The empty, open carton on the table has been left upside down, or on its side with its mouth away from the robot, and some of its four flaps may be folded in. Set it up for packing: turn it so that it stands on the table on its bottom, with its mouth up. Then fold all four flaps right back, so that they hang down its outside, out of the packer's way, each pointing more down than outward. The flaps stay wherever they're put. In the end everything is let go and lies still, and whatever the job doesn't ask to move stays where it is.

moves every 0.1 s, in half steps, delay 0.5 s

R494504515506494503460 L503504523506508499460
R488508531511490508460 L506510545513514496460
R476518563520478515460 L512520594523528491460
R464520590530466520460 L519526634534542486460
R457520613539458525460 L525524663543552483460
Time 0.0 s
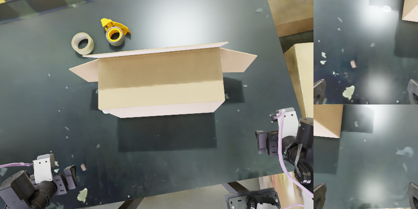C578 R571689261492589544599502515090 L396688228490590543598501520090

R451518625545454526478 L530518675550556484477
R447510628549452529500 L535510680557560483500
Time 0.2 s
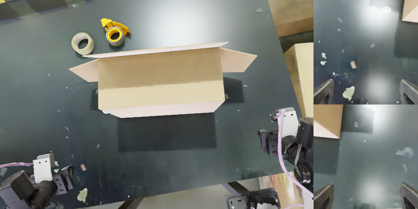C578 R571690262491589545599502516051 L395689230491589545598501519051

R445504628553450529500 L537506678561562484500
R445500628555450529500 L539502679561562484500
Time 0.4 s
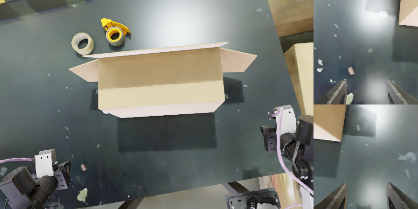C578 R570693266485587548598505521023 L396692237497587549599497512023

R445498624555450529500 L539498677563562484500
R444496622555450529500 L541486677565562484500
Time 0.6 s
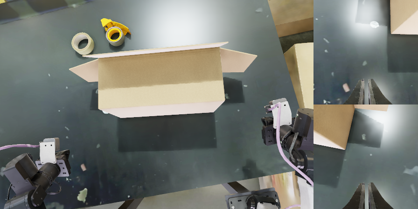C578 R567698274476582552595509530000 L397697250507583556600491501000

R444496618555450529500 L541474677569564485500
R439494611555450529500 L549470664567564485500
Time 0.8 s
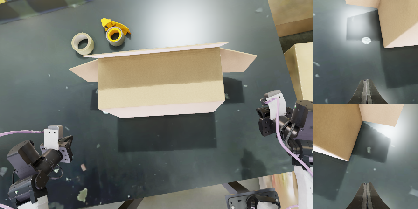C578 R564701284465575556591512540000 L398700263518576563598487487000

R436486607557450530500 L557474649565564484500
R420470601559452528500 L577478619561562484500
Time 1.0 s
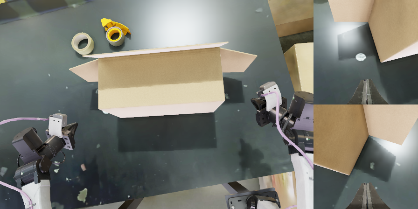C578 R561704293454567559585514550000 L400706275531568566595483474000

R405460592559452528500 L592478597557560483500
R406454568551458525500 L588476568548550486500
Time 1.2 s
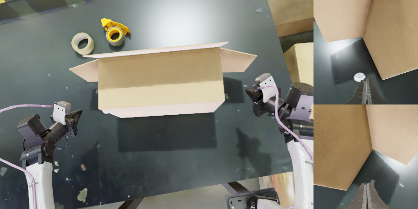C578 R558707302444558560579515560000 L401708289542558570590483460000

R421456550542464522500 L574472548540542487500
R454460526528476516500 L545468524527528491500
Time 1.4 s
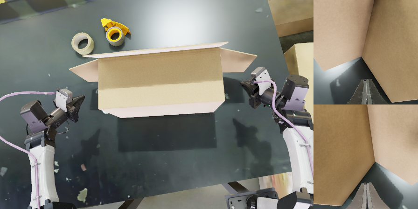C578 R554712310435549558572515568000 L403709303554546570583486446000

R478460513519486511500 L523470509519518492500
R487468504511490506500 L512476500511512495500
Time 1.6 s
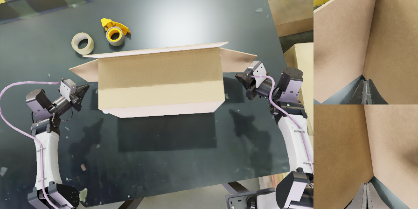C578 R549713318427538557564510576000 L409711312564536568575490434000

R490476501507492505500 L508484497507510495500
R490480501505492505500 L506488497504508497500
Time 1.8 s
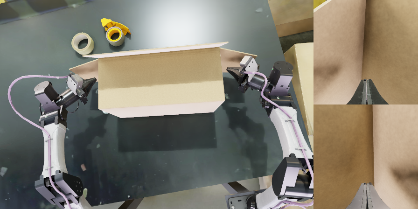C578 R542713323420529553557506582000 L415711317572528564567495426000

R492484501503494504500 L506490499504506497500
R492486501503494504500 L506490499503506496500
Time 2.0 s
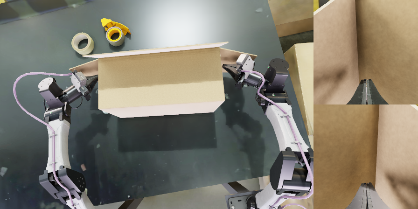C578 R541711324418524552554503584000 L417709318575524562564498423000

R492486501504494503500 L506490499503506496500
R492488501502494502500 L504492499503506496500
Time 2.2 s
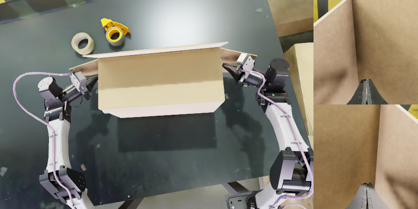C578 R540710324418523552554502584000 L418709318576522561563499422000

R492488501502494502500 L506492499503506496500
R492488501502494502500 L506492499503506496500
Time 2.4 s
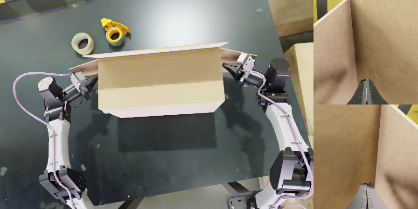C578 R540709324418522552554501584000 L418708318576522561563499422000

R492488499502494502500 L506492499503506496500
R492490499502494502500 L504492499503506496500
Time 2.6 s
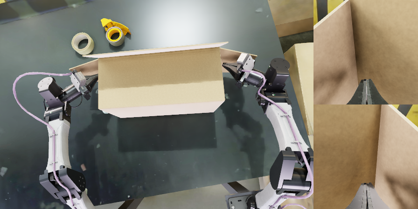C578 R540709324418522552554501584000 L418708318576522561563499422000

R492490499502494502500 L504492499503506496500
R492490499502494502500 L504494501
R492490499502494502500 L504496501
R492490499502494502500 L504498501
R492492499502494502500
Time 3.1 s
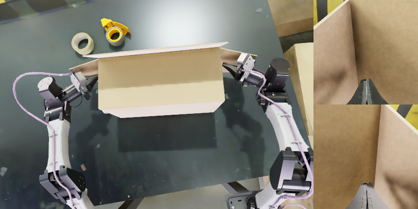C578 R540709325418522552554501584000 L418708318576522561562499422000

R494496499
R494502499
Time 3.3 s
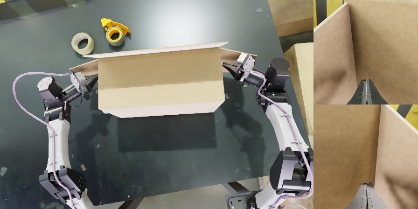C578 R540709325418522552554501584000 L418707318577521561562499422000

R496506499
R496506501
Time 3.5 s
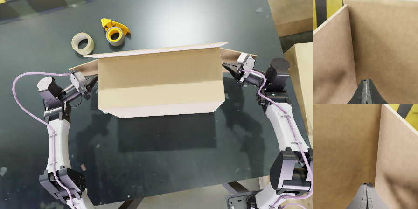C578 R540708324417521552553501585000 L418707318577521560562499421000

R496506501
R498508502
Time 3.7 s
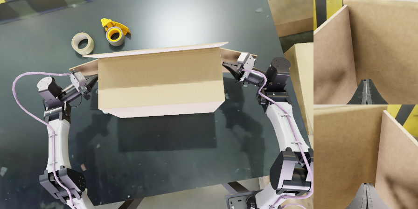C578 R540707324416520551552500585000 L418707318577521560562500421000

R498508500
R498508500
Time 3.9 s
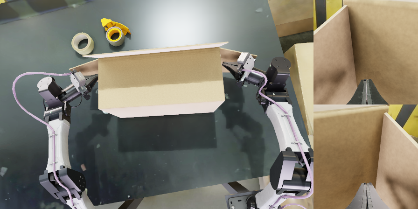C578 R540707324416520551552500586000 L418707318577520560561499421000

R498508502
R498508502
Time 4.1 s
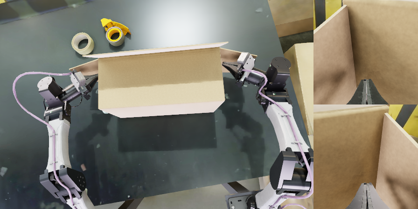C578 R540707324416520551552500586000 L418707318578520560561499421000

R498508502
R490508501 L506500501
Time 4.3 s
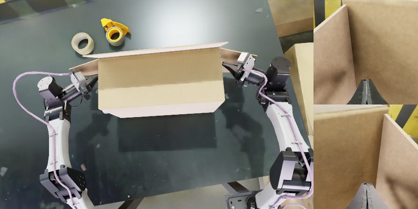C578 R540707324416520550552500586000 L418707318578520559561499421000

R484510500 L512500502
R470510498496500501500 L522500501
R464512499 L534502500
R459510493496496503500 L551502495498506500500
R457512486496492503500 L562498488498510498500
R447510473493484505500 L567482481500516498500
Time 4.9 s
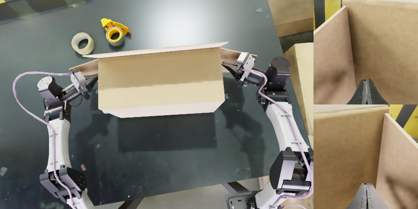C578 R539707324416520550551500586000 L418707318578519559561499421000

R431506459495476505500 L586478473501524494500
R428488448499472506500 L588460459505526495500
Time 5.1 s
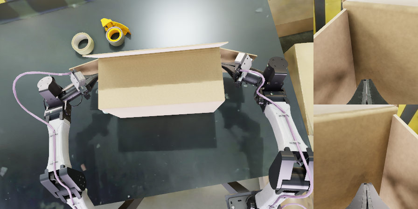C578 R536707324415520548549500587000 L420707319578519559560500420000

R425472438505470507500 L592442447509528495500
R421454425511468509500 L585426424515526494500
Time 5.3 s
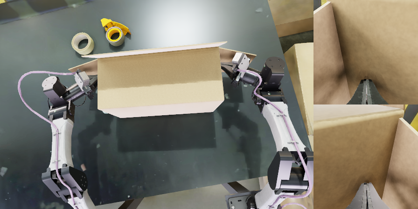C578 R535706324415520549550501587000 L422708319579519558560499420000

R419438413519464513500 L579410403521522493500
R418438417517464510500 L580412416521524495500
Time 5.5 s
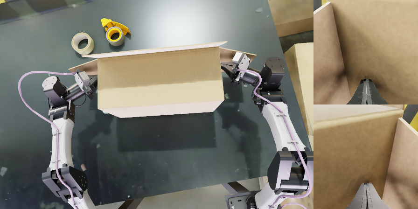C578 R535706324415520549550501586000 L422708319579519558560499420000

R416424414523462511500 L574398415531522496500
R413412408528460514500 L568386410539520497500
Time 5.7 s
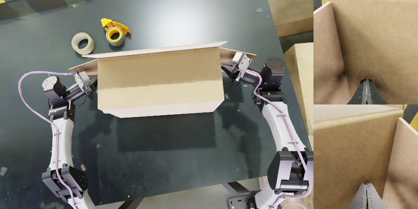C578 R535706324415519549550501587000 L422708318579519559560500420000

R415416410527460512500 L569396416535522496500
R415402406531456512500 L564374414540520499500
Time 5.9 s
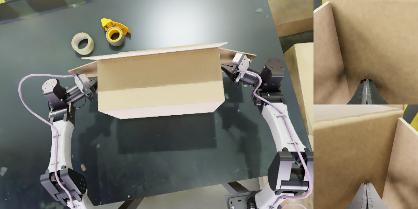C578 R535706322415518549550500586000 L422708314578518560561499421000

R418414415527458510500 L567388434538522501500
R420408405529458512500 L566390414536520503500
